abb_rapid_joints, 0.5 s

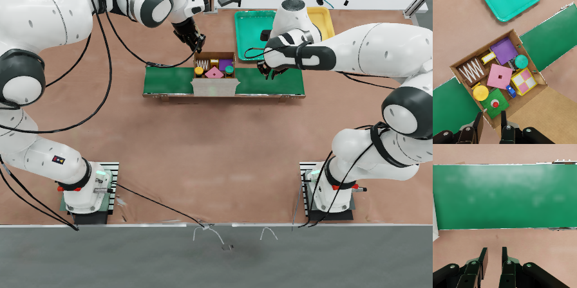R joints -23 -8 57 -136 8 129 29, 396 -259 211, -3 -1 -100, -2 -100 1, 22. L joints -17 12 -28 -105 -7 125 -8, 453 51 314, 0 -26 -97, -53 -82 22, 27. Camera -224 -12 1124, 33 -2 -95, -1 -100 1
T_ROB_R: MoveAbsJ [-23.4,-7.8,56.6,-135.8,8.1,129.3,28.7], vmax, fine, tool0;
T_ROB_R: g_MoveTo 22.3;
T_ROB_L: MoveAbsJ [-16.6,11.5,-27.7,-105.0,-6.9,125.5,-7.8], vmax, fine, tool0;
T_ROB_L: g_MoveTo 26.9;

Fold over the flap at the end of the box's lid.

T_ROB_R: MoveAbsJ [-23.1,-10.4,55.7,-137.0,10.8,130.3,25.4], vmax, fine, tool0;
T_ROB_L: MoveAbsJ [-14.4,-3.4,-30.2,-117.7,-27.5,130.6,26.2], vmax, fine, tool0;
